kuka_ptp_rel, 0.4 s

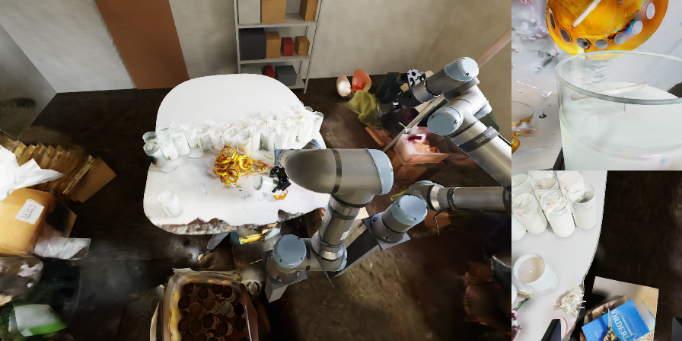R joints -72 -52 -112 -77 82 15, 371 -332 434, 50 2 -87, 1 -100 -2, 88. L joints -108 -101 -122 -77 135 63, 358 212 108, -12 78 -61, -98 0 18, 79. Camera -196 467 1023, 58 -19 -79, -31 -95 0

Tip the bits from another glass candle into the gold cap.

L: PTP_REL {A1 -1.39, A2 -1.55, A3 1.33, A4 -3.50, A5 1.50, A6 -4.30}
L: GRIP(38.7)
